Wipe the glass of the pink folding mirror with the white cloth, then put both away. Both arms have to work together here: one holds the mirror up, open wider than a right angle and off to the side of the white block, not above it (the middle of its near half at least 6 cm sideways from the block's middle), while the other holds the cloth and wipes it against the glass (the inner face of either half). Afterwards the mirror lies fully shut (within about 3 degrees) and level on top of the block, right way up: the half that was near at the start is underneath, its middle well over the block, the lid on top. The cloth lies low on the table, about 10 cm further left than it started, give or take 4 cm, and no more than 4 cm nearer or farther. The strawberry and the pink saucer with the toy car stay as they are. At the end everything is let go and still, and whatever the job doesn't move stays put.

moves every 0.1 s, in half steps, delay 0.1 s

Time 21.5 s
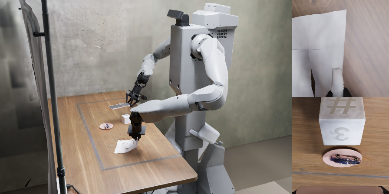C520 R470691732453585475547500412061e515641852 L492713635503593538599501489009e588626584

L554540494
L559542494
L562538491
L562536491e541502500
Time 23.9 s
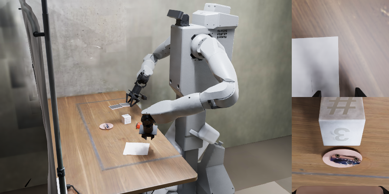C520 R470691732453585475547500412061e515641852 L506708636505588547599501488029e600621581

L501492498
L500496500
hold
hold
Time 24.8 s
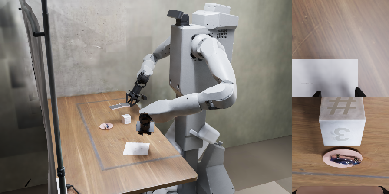C520 R470691732453585475547500412061e515641852 L500704644500582557600503495027e598624582

R502498496500502500490 L463502565519488501495
L459500563519488501500
L460498566519488501500
L460500566519488501500e482548529
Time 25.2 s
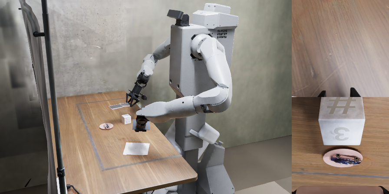C520 R470691731453585476546500411061e515642852 L491704657493573568600505505021e592631586

L462500567519488501492e483550532
L464504572522488500492
L469508570520490498495
L466502568520488499500
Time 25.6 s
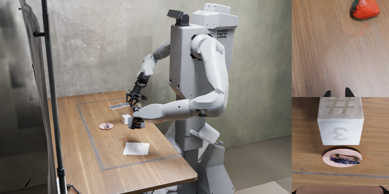C520 R470691731453585476546500411061e515642852 L483703670487564576599504513012e588639592

L457498567519486501500
L459496563519488501500
L462500567520488499494
L461500568522488500494
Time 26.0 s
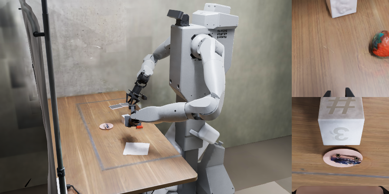C520 R470691732453585476546500411061e515642852 L474702682479553582597504523008e584647598

L462500567519488501500e484550550
L463500569517490501500e483550551
L463502574517492501500
L468506573515492500500
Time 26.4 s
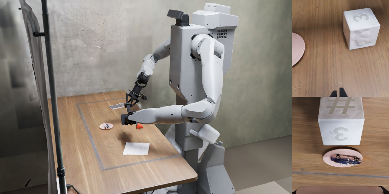C520 R470691732453585476546500411061e515642852 L467701692472544585595502530003e581654605

L465502570511494500496
L469502571507496499500
L464500567506496500500
L464498572
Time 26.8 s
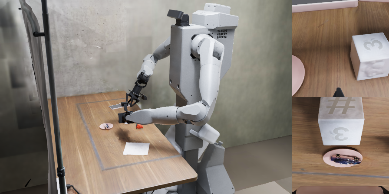C520 R470691732453585476546500411061e515642852 L460702706468538587594500534000e574660615

L464500572
L465502570e459524557
L454478539e459512542
L446460510
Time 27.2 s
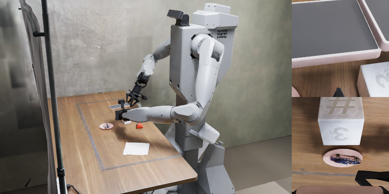C520 R470691732453585476546500411061e515642852 L453701719468537587594500534000e567663623

L457460495
L461448480
L474438485
L487454495
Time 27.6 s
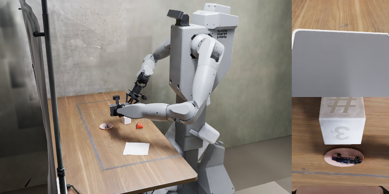C520 R470691732452585476545500411061e515642852 L446693716468538587594499535000e562662624

R502506501501502498490 L496450500
R502510501 L507446505
R503524499502500494490 L525456512
R502536501506500492490 L534474516
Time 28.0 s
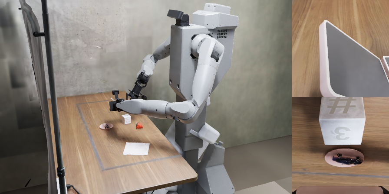C520 R470692732453585477544500410061e515643851 L446683717468537587594500534000e562661622

R502550501506500490490 L544508520e533518503
R501554498505500489490 L549536522e539524510
R500554500505500489490 L548560524
R499552502506500490490 L545564523
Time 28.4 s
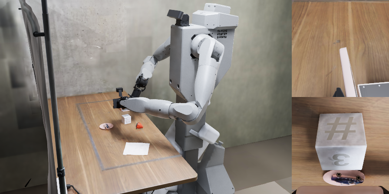C520 R470702732460589480544500410061e515645848 L454686721468537587594500534000e567663622

R500542500505500493490 L533554514
R499536497 L524544510
R498528499 L517534505
R499524502 L512530503
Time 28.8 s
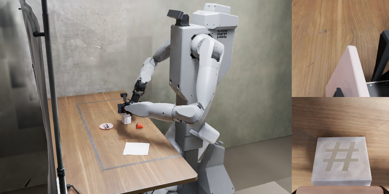C520 R470709732463591482545501411061e515647847 L459693724468537587594500534000e571666624

R499514502500500500520 L508518501
R497506501500500500520 L504512500
R497502501500500500518 L502506501
hold
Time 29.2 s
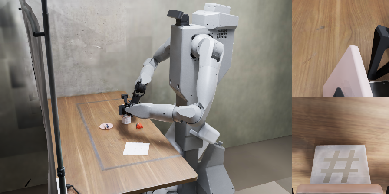C520 R471711732463591482545500411079e516648847 L460696724468537587594500534000e572666624

L500504500
L501504498
hold
R520486510
R537472520
R548454526 L513512510
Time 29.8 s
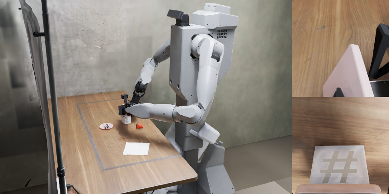C520 R474709732463591481545500411079e517647848 L460696724468537587594500534000e572666624

R544446529 L525522519
R527456520 L527522520
R524458516 L527522520
R525452517 L523518518
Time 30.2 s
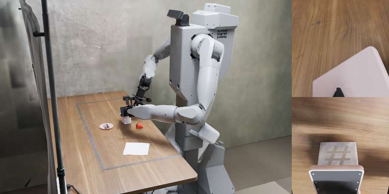C520 R480700736463591482545500411079e518642853 L464701727468538587594499534000e574667625

R523456512 L513518512
R513468510e506492511 L506520507
R505488509e508500506 L501518503
R507498505 L500518500
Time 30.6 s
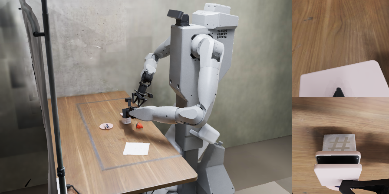C520 R482692738462591481544500410079e518640855 L465705728468537587594500535000e576668626

R508502501 L499506502e504508512
L501504503e504508510
L506480502
L504456495
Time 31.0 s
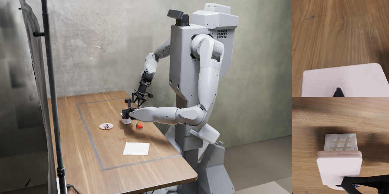C520 R483693738463591482544500410079e519640856 L465705728468537587594500535000e577669626

L511444474501502498518
L513442451500500500518
L513456441498498499514
L515460441498500499520
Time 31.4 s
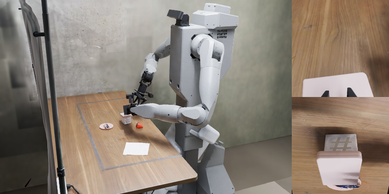C520 R483693738463591482545500410079e519640856 L468695724468537588594500534016e579667622

L518460451500502500519
L517462459500500500511
L511472468e518490482
L506474479501500498510
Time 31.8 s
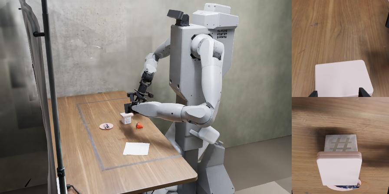C520 R483693738463591482545500410079e519640856 L470689714468537587594501534035e583663615

L507476492501502498510
L507476499501502498506
L503474497
L502480494
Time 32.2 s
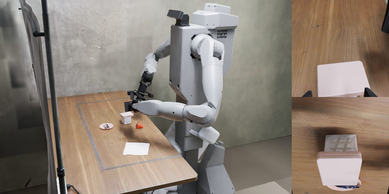C520 R483693738463591482545500410079e519640856 L471685713468537587594500534044e584662613

L500480494
L500480494
L502478494
L502482496
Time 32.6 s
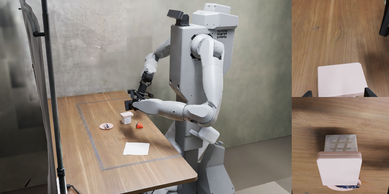C520 R483693738463591482545500410079e519640856 L472682712468537587594499534044e585661612

L499488497
L501494498
L500494500
L500496500
L500494500
L500496500
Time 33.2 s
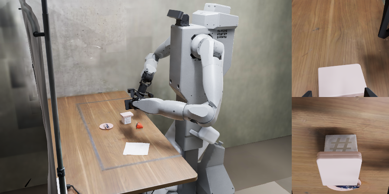C520 R483693738463591482545500410079e519640856 L472681712468537587594499534044e585661612

hold
hold
hold
hold
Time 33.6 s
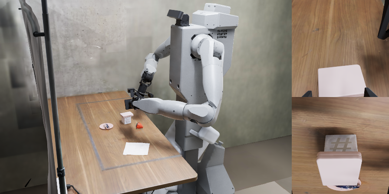C520 R483693738463591482545500410079e519640856 L472680712469537587594499534044e584661612

hold
hold
hold
hold
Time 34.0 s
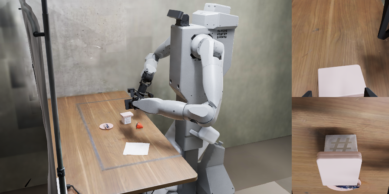C520 R483693738463591482545500410079e519640856 L472680712469537587594499534044e584661612

hold
hold
hold
hold
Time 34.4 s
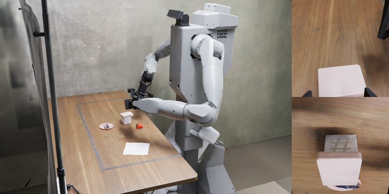C520 R483693738463591482545500411079e519640856 L472680712469537587594499534044e584660612

hold
hold
hold
hold
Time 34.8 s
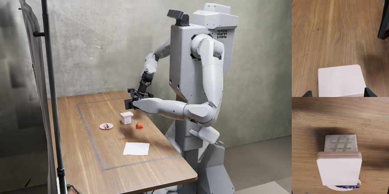C520 R483693738463591482545500411079e519640856 L472680712469537587594499534044e584660612

done
